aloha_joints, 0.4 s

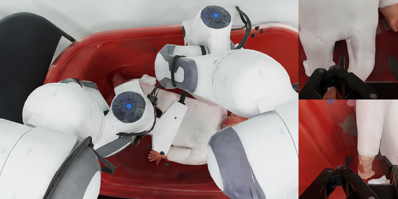R joints 19 46 -5 -107 17 150 -58, 595 -121 91, -4 7 -100, -84 54 7, 53. L joints -19 38 -3 -132 36 181 -123, 460 12 85, 15 -10 -98, -88 43 -18, 72. Camera 156 7 1269, 30 0 -95, -1 -100 0
[-0.338, 0.667, -0.052, -2.303, 0.634, 3.150, -2.145, 0.82, 0.324, 0.797, -0.088, -1.864, 0.290, 2.619, -1.012, 0.60]

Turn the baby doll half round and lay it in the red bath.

[-0.400, 0.816, 0.001, -2.194, 0.623, 3.203, -2.170, 0.82, 0.304, 0.895, -0.058, -1.806, 0.304, 2.663, -1.034, 0.59]
